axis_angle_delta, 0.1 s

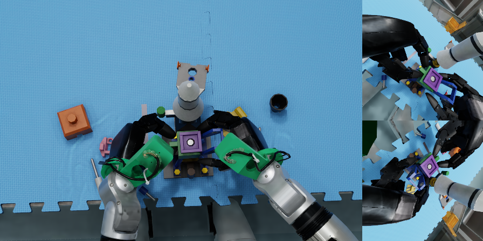R 312 -29 96, 2 86 -50, 100 -2 0, 49, tips -4 53 136, -6 111 134, -43 38 56. L 317 29 102, 5 -77 -64, -100 -7 0, 18, tips 11 -75 131, 10 -96 132, -37 -38 67. Camera 79 29 1040, 29 -2 -96, -7 -100 0

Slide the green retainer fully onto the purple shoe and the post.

right position: 0.2 -0.2 0.1; rotation: -0.39 -0.71 -0.58 0.7; gripper: 6.2; thumb: 0.0 -0.1 0.0; index: 0.0 0.1 0.0
left position: -0.2 -0.1 0.0; rotation: -0.01 0.73 -0.68 0.8; gripper: 3.0; thumb: 0.0 0.1 0.0; index: 0.0 -0.1 0.1
